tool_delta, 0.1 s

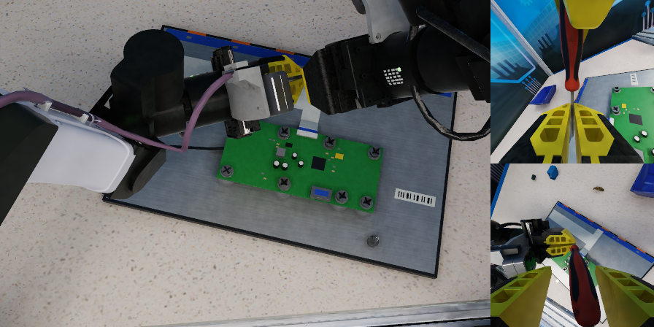R 112 515 305, -40 83 38, 88 24 41, 59. L 69 585 342, 93 13 33, 24 48 -84, 3. Camera 711, 2 93 37, 100 -2 0

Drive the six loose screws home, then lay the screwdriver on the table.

R506501507501502501477 L503498500502502502497
